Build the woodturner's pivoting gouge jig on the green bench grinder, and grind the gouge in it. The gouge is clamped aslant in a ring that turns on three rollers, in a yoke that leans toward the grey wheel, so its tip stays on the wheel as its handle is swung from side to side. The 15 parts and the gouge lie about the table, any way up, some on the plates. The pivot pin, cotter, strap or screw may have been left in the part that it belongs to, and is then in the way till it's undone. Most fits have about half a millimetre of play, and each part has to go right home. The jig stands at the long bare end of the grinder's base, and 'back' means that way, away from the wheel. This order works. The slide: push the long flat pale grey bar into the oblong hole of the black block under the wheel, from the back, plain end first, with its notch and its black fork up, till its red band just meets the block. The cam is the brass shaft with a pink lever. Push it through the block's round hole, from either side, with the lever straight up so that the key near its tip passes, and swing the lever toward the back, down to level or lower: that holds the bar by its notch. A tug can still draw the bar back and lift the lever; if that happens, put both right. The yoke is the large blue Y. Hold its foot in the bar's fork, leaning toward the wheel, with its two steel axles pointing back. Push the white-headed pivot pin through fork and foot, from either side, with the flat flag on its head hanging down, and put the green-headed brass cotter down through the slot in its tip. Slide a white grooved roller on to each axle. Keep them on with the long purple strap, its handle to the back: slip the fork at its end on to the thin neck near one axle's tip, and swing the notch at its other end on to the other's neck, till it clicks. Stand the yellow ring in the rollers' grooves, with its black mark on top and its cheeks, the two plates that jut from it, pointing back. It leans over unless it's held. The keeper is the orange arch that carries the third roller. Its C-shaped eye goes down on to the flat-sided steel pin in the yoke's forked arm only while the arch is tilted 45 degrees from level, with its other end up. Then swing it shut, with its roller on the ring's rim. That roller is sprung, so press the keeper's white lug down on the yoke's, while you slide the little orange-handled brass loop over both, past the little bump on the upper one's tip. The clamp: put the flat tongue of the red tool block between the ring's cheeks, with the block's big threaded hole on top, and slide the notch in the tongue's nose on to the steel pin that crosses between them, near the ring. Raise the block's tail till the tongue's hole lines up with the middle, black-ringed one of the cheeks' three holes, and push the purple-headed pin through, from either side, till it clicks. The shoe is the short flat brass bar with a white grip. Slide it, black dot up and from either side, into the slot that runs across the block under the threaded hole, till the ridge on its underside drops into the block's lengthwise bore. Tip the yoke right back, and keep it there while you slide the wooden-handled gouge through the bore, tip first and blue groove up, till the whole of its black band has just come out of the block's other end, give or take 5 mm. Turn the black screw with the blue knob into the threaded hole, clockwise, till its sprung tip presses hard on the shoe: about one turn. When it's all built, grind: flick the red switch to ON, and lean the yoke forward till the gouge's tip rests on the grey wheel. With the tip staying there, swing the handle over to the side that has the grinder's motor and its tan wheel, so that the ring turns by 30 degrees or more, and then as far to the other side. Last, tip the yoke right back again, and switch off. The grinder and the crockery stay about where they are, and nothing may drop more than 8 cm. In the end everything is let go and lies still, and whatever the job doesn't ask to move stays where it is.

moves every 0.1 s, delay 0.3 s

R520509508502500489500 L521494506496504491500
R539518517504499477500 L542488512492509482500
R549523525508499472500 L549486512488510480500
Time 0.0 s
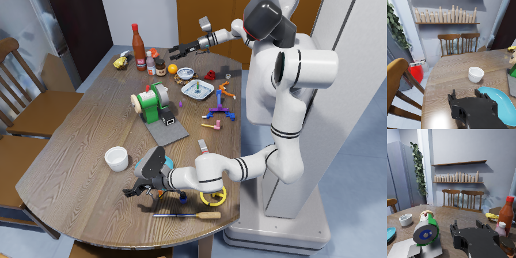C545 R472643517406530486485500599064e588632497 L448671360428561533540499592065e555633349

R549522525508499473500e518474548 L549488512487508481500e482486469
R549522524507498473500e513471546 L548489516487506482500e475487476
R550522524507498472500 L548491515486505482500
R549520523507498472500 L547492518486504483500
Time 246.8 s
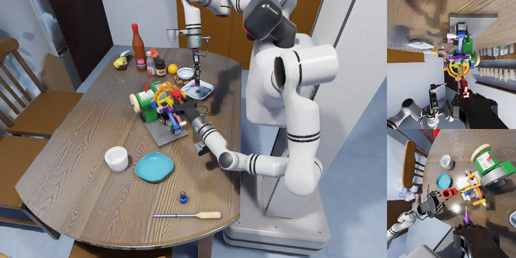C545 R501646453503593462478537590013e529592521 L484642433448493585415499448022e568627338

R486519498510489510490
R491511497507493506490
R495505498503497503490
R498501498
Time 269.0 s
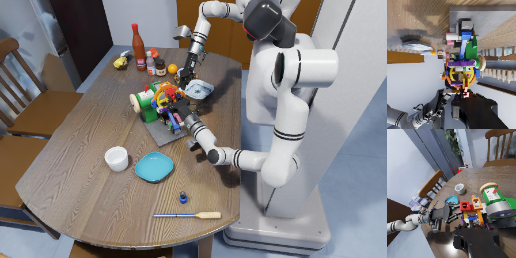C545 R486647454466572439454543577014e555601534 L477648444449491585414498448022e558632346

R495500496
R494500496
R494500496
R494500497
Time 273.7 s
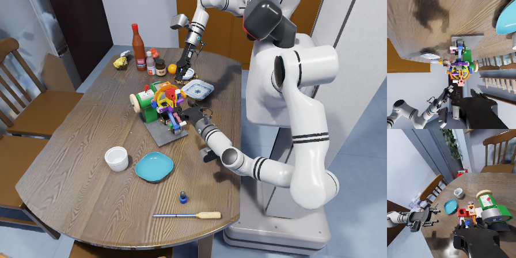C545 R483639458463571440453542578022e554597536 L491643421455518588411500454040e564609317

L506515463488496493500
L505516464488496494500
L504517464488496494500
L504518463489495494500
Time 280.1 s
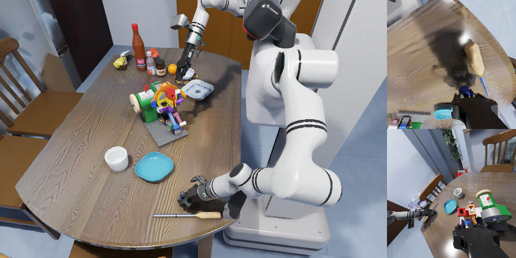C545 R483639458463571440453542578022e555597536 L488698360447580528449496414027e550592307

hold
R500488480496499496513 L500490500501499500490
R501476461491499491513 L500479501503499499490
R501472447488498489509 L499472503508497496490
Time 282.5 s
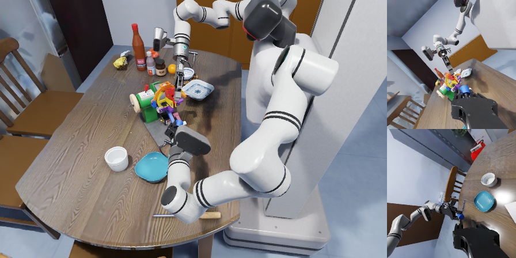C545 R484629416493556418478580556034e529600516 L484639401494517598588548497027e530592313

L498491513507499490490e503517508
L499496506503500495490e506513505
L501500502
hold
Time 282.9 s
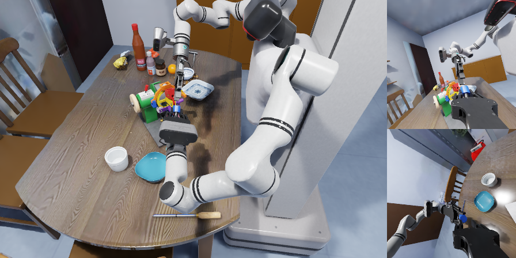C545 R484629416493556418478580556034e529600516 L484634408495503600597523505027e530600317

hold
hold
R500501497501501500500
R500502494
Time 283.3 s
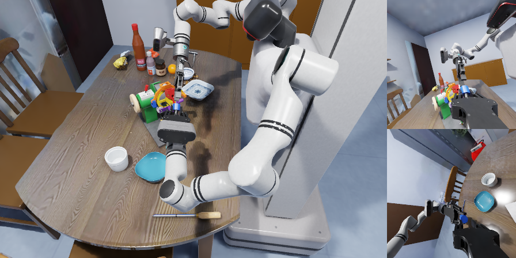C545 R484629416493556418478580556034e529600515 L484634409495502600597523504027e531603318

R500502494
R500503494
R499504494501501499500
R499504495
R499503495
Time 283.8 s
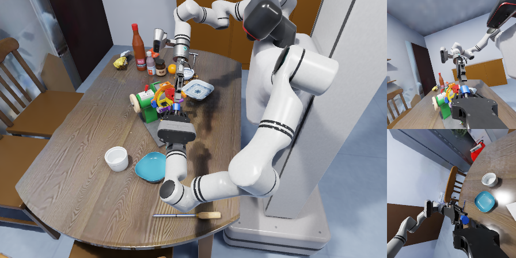C545 R484630414492557418479579557034e528600514 L484634409495502600597523504027e531603318

R499504494
R500504494
R500504495
R499505495
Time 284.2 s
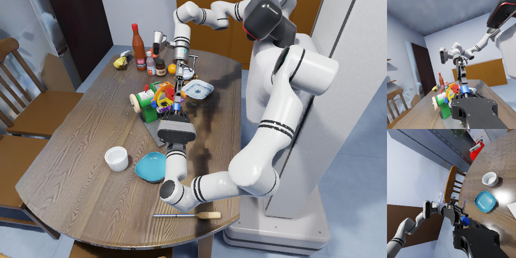C545 R484632411492557418479579558034e527601513 L484634409495502600597523504027e531603318

R499504495
R500503495
R500503496
R500502498
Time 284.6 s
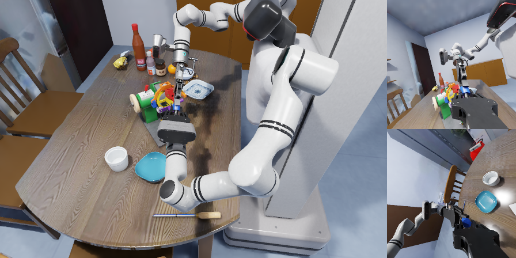C545 R484633410492557418480579558034e527601512 L484634409495502600597523504027e531603318

hold
hold
hold
R500501500500500500467
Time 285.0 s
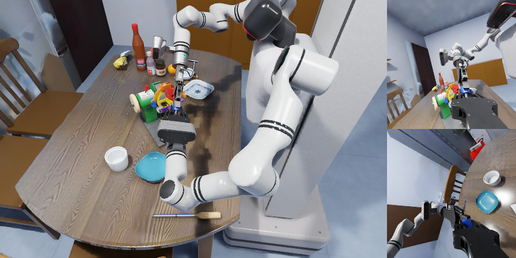C545 R484633409492557418479579558034e526602511 L484634409495502600597523504027e531603318

R500501500500500500467
R500501500500500500475
R500500500500500500475
R500500500500500500475
hold
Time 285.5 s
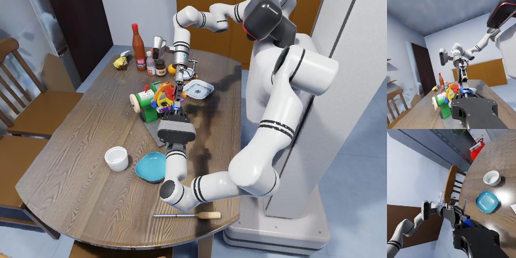C545 R484634409492557418479579558027e526602511 L484634409495502600597522504027e531603318

hold
hold
hold
L500500500500500500514
L500500500500500500509
L500500500500500500507
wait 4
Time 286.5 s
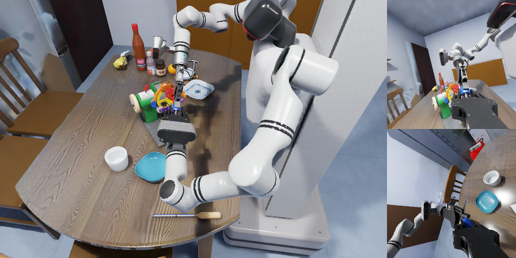C545 R484634409492557418479579558027e526602511 L484634409495502600597522504035e531603318

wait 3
L500500492500500502500
L500500484499500505500
L497500488496500513500
L494499497495500521500e510506499
L496499500497500513500e509509501
L500502500499499503500
hold
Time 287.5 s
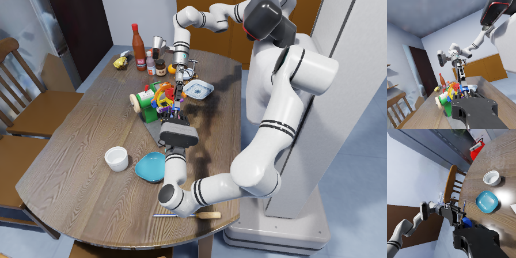C545 R484633409492557418479579558027e526602511 L483633405495505600591540503035e532603318

hold
hold
hold
hold
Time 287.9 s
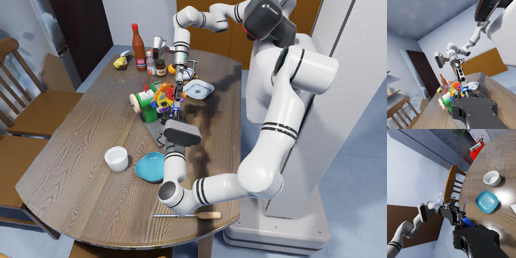C545 R484634409492557418480579558027e526601511 L483634405494506600590543503035e534604318

R501494510501499501490
R502488519502498502490
R505485527507495507490
R506486530511492511490
R506484533516487517490 L496500508496502517509
R507485536520483520490 L492499516492503535509e503507503
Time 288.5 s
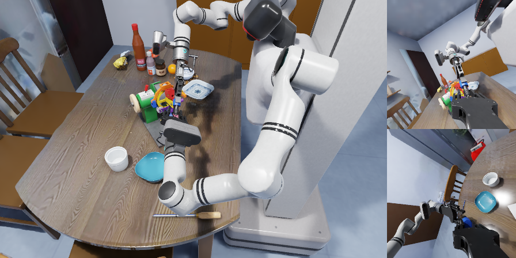C545 R486629416493562422471574561027e526595515 L482634405494506600590543503035e534605318

R508486537522480520490 L492498522490504542506e504509504
R508488538523478520490 L494501522489504542500
R508491538523477518490 L494501520489505542500
R508493538523476516490 L494500518489507543500
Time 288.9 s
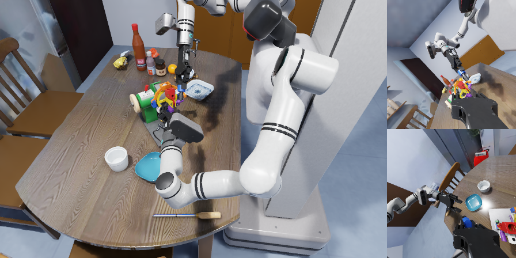C545 R489625429492577437442548566027e524584518 L480634410493513599565576495043e534605318

R509496538523474514490 L495500518489508543500
R509498537523473512490 L496500518489509542500e499511509
R509501537523473509490 L497500517489510542500e498512510
R509502536523473507490 L498501517489511542500
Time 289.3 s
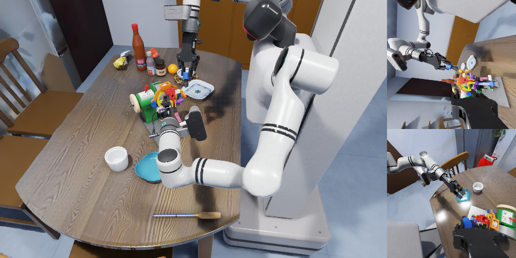C545 R493622444491592462413511548027e521571517 L477634418490524597506597477043e534607320

R509505536522473505490 L498500516489512542500
R509508536522472504490 L498500515489513542500
R507509533520475502490 L499500514488514541500
R506508527517479500490 L499500514488514541500
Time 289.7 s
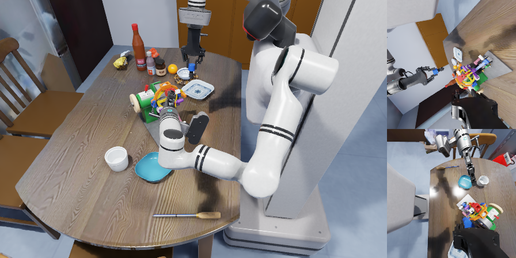C545 R498624459491599490401492508027e520563513 L475634424487533594445576466043e533610322

R504506518512486499490 L499500514488515541500e493505509
R503505511508490499490e501488498 L500501514487516540500e493505510
R501502505504495500490e504485501 L501500514487518539500
R499499501 L501500513486518539500
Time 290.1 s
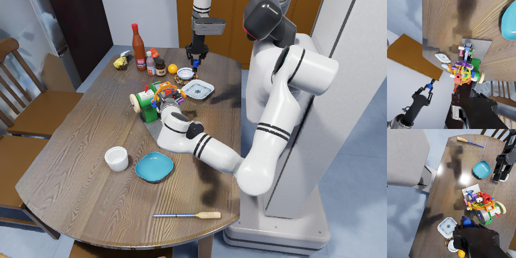C545 R501627471490599512403493476027e519560511 L474635429483540590407523472043e530610324

R498499500 L501501512486519538500
L501501512486520539500
L500501511485520538500
Re504491502 L501501511485521538500
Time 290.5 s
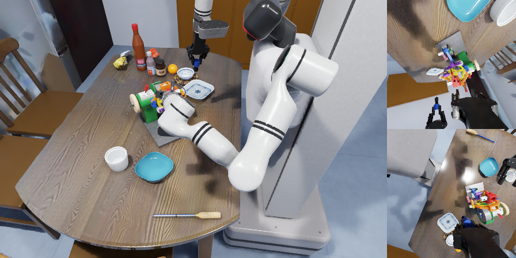C545 R502628472490598515404494471027e519557510 L474635433481548586407464499043e526610327

Re504490502 L501500510485522537500
R499498499 L502500510484522536500
L502500509484523536500
L502501509484524536500e485489507
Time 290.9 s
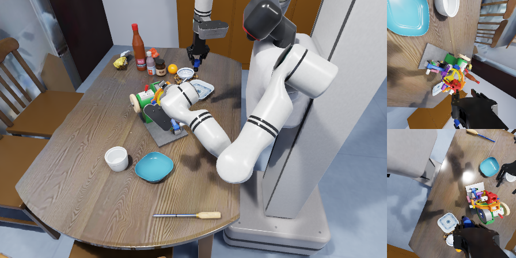C545 R501628472490598515404494472027e520556510 L474636437478554581444425535043e521607329

L502501507483523535500
L504501507483524535500
L504501506482525535500
L504502504482524534500
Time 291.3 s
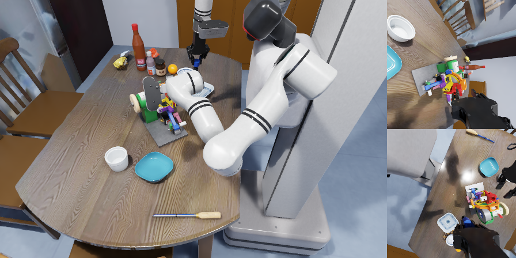C545 R501628472490598515404494471027e520555510 L475636440474560575503423563043e514601331

L504501503481525534500
Re503495502 L504501502480525533500
Re503494502 L504500502483521529500
L504500502485518525500
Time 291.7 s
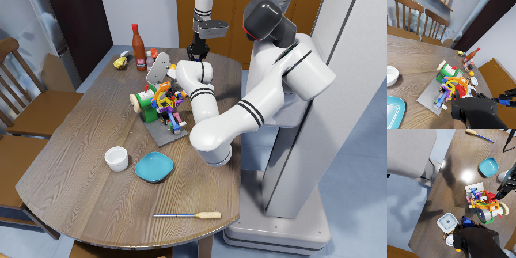C545 R501628472490598515404494472027e520555510 L477638442468565569559457568043e508595334

L503501501489513517500
L502500501493509512500
L501501499496504506500
hold
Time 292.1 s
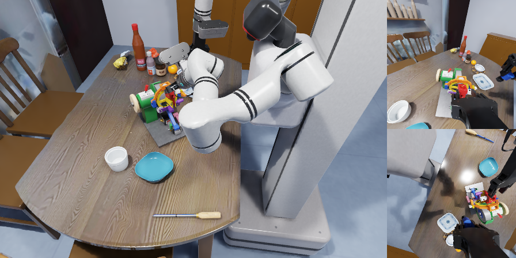C545 R501628472490598515404494472027e521553510 L478638443463567564584496554043e504589338

hold
hold
hold
L500502502
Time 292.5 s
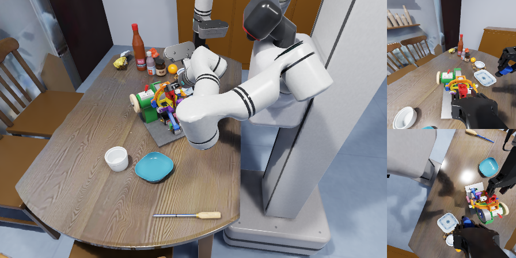C545 R501628472490598515404494472027e521553510 L478638443461567563586502551043e502588339

L499503504
L498504505
L497504505
L497504505
L498504505500500499500
L498505505
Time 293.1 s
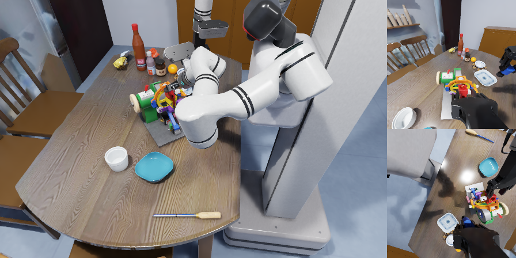C545 R501628472490598515404494472027e521553510 L477639444461567563586502551043e502589340

L499505506
L499504505
L498504505
L497504505
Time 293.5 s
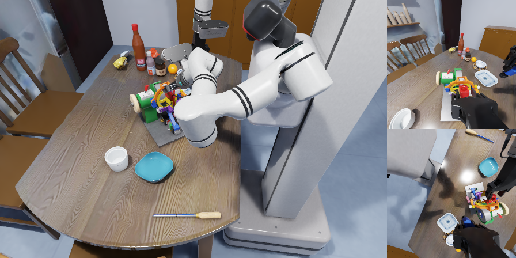C545 R501628472490598515404494472027e521553510 L476641446461568562586502551043e502590342

L498504505
L499503505
L499503504
L500502503
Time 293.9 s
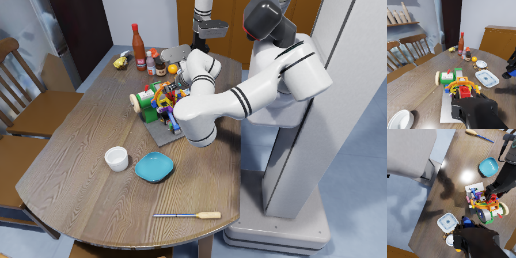C545 R501628472490598515404494472027e521553510 L475643447461568563586501551043e502591343

hold
hold
hold
L500500501500500500460
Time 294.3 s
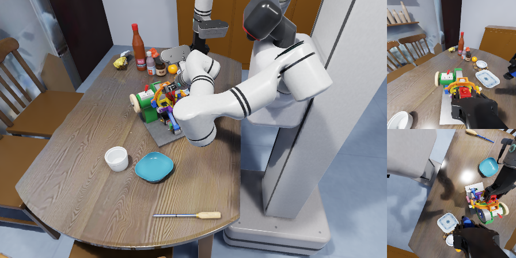C545 R501628472490598515404494472027e521553510 L475644448462568563586501551043e501592344

L500500500500500500460
L500500500500500500469
L499500500500500500471
L500500500500500500471
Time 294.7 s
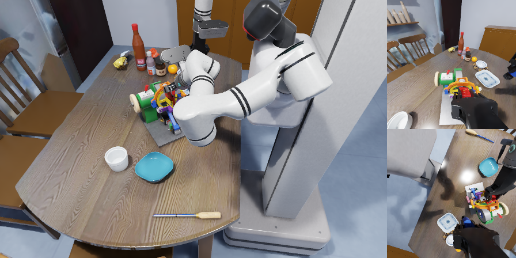C545 R501628472490598515404494472027e521553510 L475644448462568563586501551030e502592344

L500500500500500500471
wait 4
L503500494503500502490
L506499489506500504490
L507499486508500504490
L506499486508500504490
L506500485508499505490
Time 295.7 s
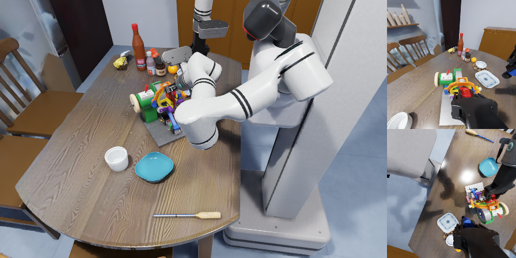C545 R501628472490598515404494472027e521553510 L477643446460563567586502551030e506596339

L507500485508499505490
L507501486509500504490
L507501486509500504490
L506502486508499505490
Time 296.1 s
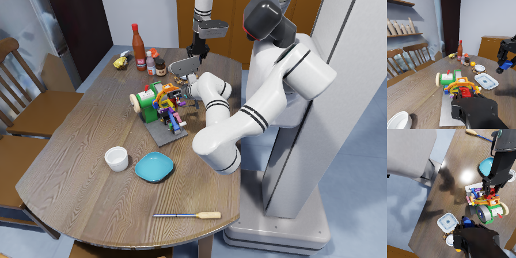C545 R501628472490598515404494472027e521553510 L480643441456553572586502551030e517602329

L507502486508499505490
L507502486508499504490
L507503486508499504490
L508504487508500505490
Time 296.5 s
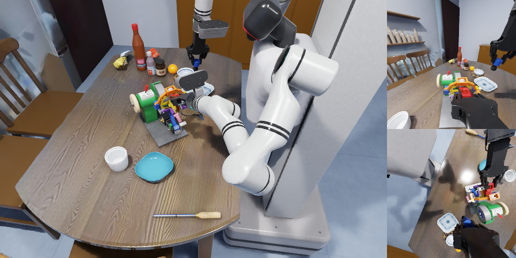C545 R501628472490598515404494472027e521553510 L482644436453542578586502551030e534608321

L508504487509500504490
L505502492505500502490
L503502493504499502490
L503502493505500503490
